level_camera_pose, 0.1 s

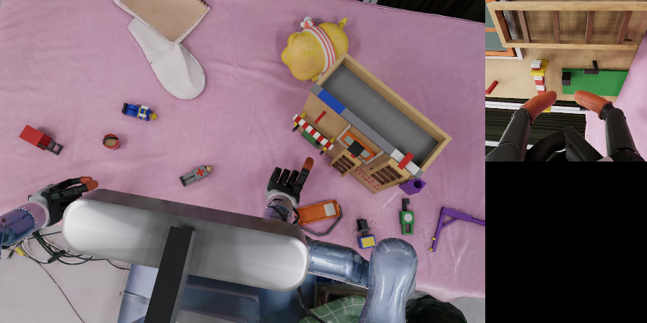R 156 1015 192, 42 -6 90, 4 100 5, 21, tips 28 105 113, 23 122 138, 4 69 73, -14 77 67, -32 79 67. L -347 1006 139, 84 33 44, -46 86 24, 61, tips -17 83 130, -3 137 152, 7 71 81, 25 77 72, 45 80 77. Camera 1111, 0 98 18, 100 0 0
R539754298542494590504600505021t500500500i500500500m500500500r500500500l500500500 L413751285584533544454586524061t500500500i500500500m500500500r500500500l500500500

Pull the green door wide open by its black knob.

R539754299543492590504600507027t500500499i500499500 L408753286582536545449582527068t500501499
